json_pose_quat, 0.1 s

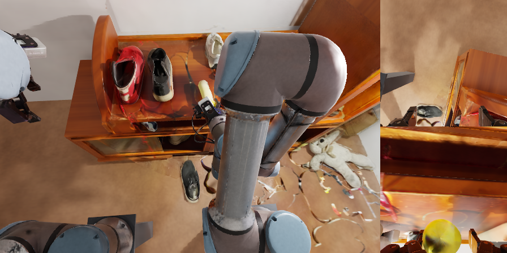R 496 -125 703, 85 9 -52, -10 99 0, 63. L 340 351 991, -1 4 -100, 98 21 0, 87. Camera 66 -3 1420, 41 -5 -91, -7 -100 2
{"right": {"position": [0.496, -0.125, 0.703], "rotation": [0.490, -0.044, 0.870, 0.025], "gripper": 0.063}, "left": {"position": [0.340, 0.351, 0.991], "rotation": [0.016, -0.627, -0.779, -0.011], "gripper": 0.087}}

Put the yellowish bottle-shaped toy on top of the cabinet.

{"right": {"position": [0.499, -0.127, 0.697], "rotation": [0.493, -0.028, 0.869, 0.016], "gripper": 0.023}, "left": {"gripper": 0.088}}
